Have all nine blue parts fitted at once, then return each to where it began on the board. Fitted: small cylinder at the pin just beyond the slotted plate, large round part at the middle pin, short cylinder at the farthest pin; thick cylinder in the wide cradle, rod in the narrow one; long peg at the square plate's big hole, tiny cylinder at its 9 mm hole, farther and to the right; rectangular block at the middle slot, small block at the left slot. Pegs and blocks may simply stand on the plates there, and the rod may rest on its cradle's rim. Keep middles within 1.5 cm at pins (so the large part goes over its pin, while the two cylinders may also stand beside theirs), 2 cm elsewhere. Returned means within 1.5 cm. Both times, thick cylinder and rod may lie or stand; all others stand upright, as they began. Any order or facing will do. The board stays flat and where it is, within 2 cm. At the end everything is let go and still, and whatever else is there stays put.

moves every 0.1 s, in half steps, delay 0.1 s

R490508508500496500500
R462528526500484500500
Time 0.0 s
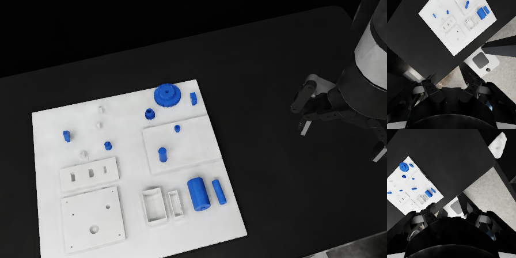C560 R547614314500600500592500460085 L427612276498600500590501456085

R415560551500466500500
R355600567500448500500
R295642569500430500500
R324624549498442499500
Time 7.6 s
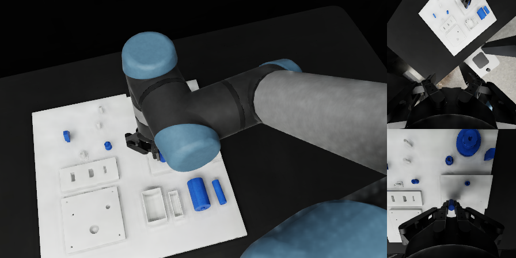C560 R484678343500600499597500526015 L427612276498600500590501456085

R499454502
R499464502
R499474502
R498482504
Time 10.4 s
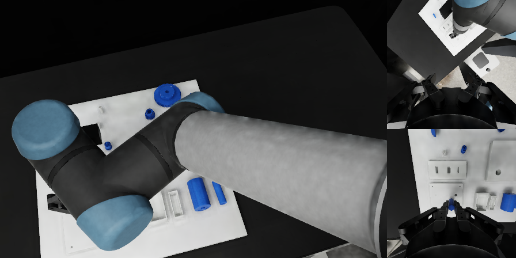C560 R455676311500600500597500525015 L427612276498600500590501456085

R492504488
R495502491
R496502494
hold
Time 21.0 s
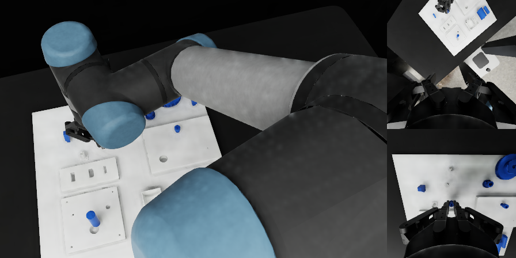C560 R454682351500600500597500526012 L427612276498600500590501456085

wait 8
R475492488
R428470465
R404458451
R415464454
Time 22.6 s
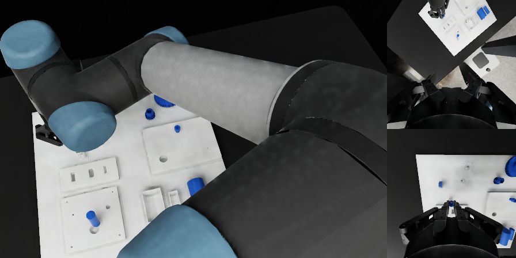C560 R443676345500600500597500526012 L427612276498600500590501456085

R495502496
R498504499
R502504501
R504504502
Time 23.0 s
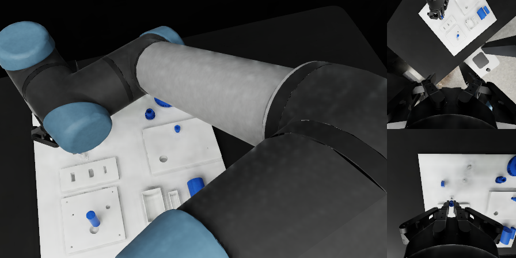C560 R442676344500600500597500526012 L427612276498600500590501456085

R504502502
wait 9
R500502500
R498506499
R498508499
R500512500
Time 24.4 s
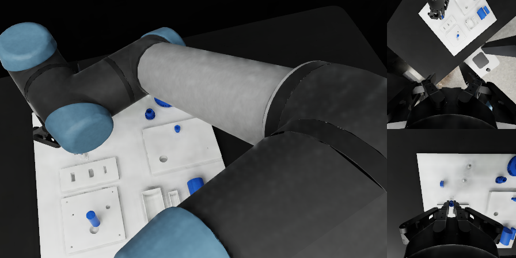C560 R442677345500600500597500526012 L427612276498600500590501456085

R500514500
R500514500
R500514500
R501514498
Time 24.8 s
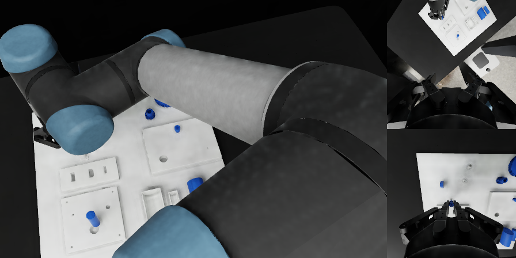C560 R442678345500600500597500526012 L427612276498600500590501456085

R501512498
R501512498
R501512498
R500514500
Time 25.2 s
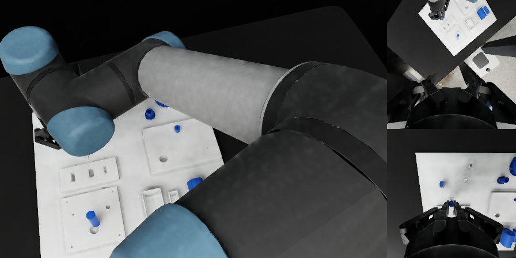C560 R442679345500600500597500526012 L427612276498600500590501456085

R498514499
R498514499
R498512499
R498512499
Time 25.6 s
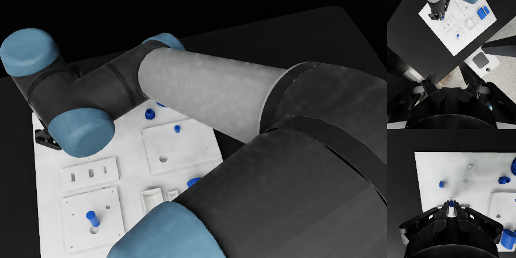C560 R442680345500600500597500526012 L427612276498600500590501456085

R498512499
R498512499
R498510499
R499508497
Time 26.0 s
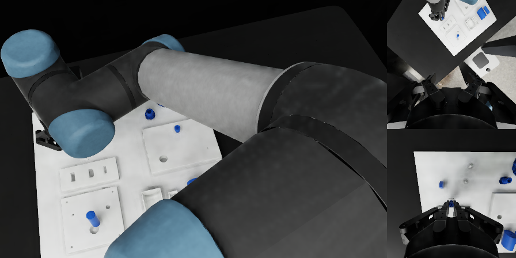C560 R442681345500600500597500526012 L427612276498600500590501456085

R501506498
R501506498
R501506498
R501504498
hold
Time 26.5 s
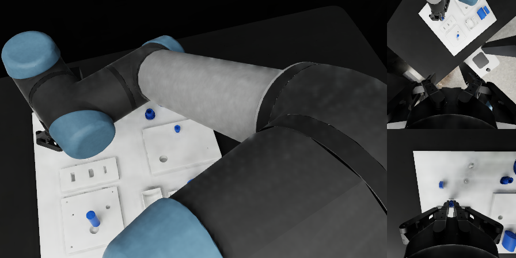C560 R442681345500600500597500526012 L427612276498600500590501456085

hold
hold
R500500500500500500514
R500500500500500500514
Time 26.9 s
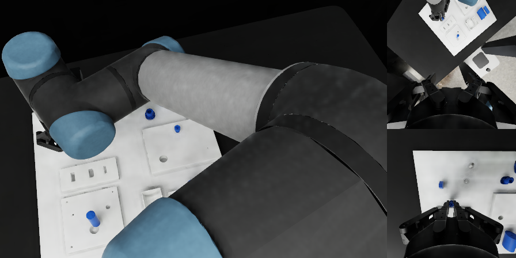C560 R442681345500600500597500526012 L427612276498600500590501456085

R500500500500500500514
R500500500500500500514
R500500500500500500512
hold
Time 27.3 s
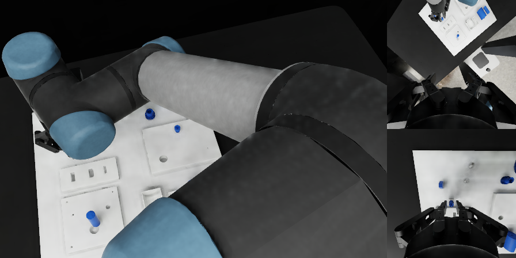C560 R442682345500600500597500526026 L427612276498600500590501456085

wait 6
R500488500
R500476500
R499464502
R498452504
R497444503
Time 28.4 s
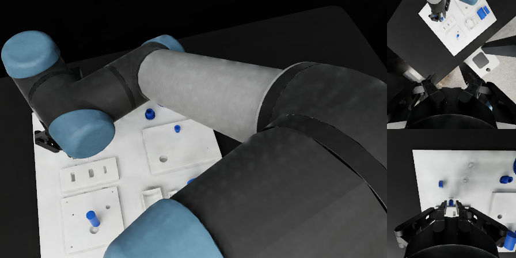C560 R442680344501600499597500526026 L427612276498600500590501456085

R497452503
R498464504
R498474504
R498482504
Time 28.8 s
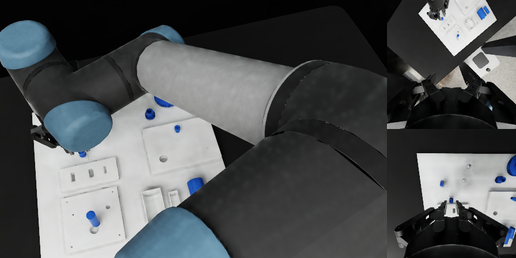C560 R442676344501600499597499526026 L427612276498600500590501456085

R498484504
R498486504
R498488504
R498492504
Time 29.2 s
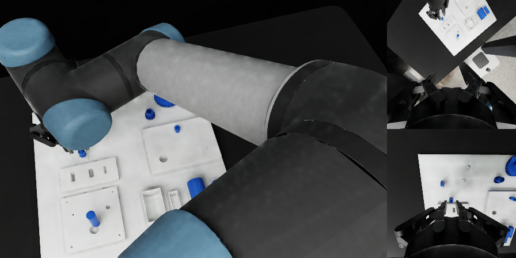C560 R442675345501600499597500526026 L427612276498600500590501456085

R499496502
hold
hold
hold
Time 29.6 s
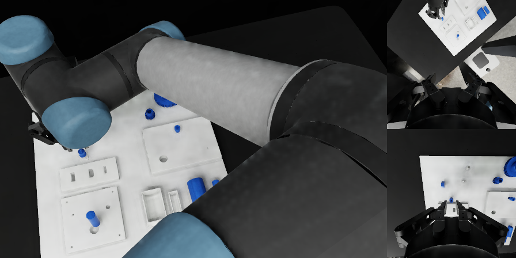C560 R442674345500600500597500526026 L427612276498600500590501456085

hold
R487506514500504500500
R459516547500510500500
R432530577500518500500
R426536580498518499500
R440534563498516499500
R460526539498510499500
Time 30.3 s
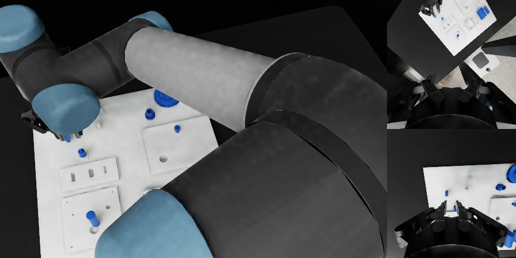C560 R436675353500600500598500520026 L427612276498600500590501456085

R476520518
R487516505
R492514498
R495512496
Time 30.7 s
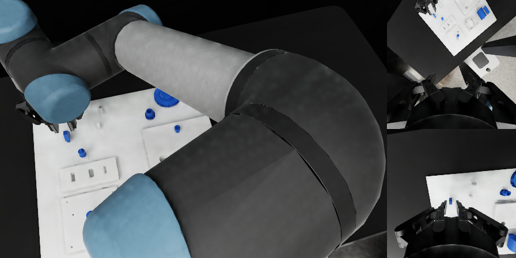C560 R432677357500600500599500517026 L427612276498600500590501456085

R498510495
R498508495
R500504496
hold
